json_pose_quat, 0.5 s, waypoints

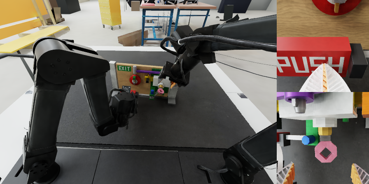R 308 -115 171, 37 27 -89, -14 -93 -35, 56. L 332 50 67, 96 -12 -25, -12 -99 1, 0. Camera -123 -2 487, 76 2 -65, 2 -100 0
{"right": {"position": [0.308, -0.115, 0.171], "rotation": [0.160, -0.966, 0.103, -0.174], "gripper": 0.056}, "left": {"position": [0.332, 0.050, 0.067], "rotation": [0.043, 0.789, -0.046, 0.611], "gripper": 0.000}}

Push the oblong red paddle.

{"left": {"position": [0.362, 0.039, 0.067], "rotation": [0.034, 0.771, -0.036, 0.635]}}
